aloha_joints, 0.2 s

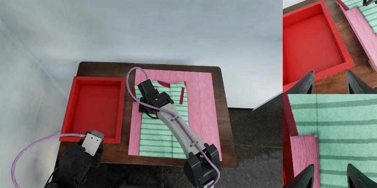R joints 33 123 111 -59 2 35, 419 16 139, 29 15 -95, -1 -99 -16, 40. L joints -11 37 47 -51 0 10, 220 209 244, 75 -14 -65, -29 -95 -14, 39. Camera 101 24 951, 43 3 -90, 7 -100 0
[-0.189, 0.641, 0.824, -0.884, 0.001, 0.179, 0.44, 0.573, 2.151, 1.943, -1.030, 0.027, 0.604, 0.44]

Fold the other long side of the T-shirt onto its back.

[-0.189, 0.641, 0.824, -0.884, 0.001, 0.179, 0.45, 0.581, 2.151, 1.933, -0.984, -0.011, 0.625, 0.45]
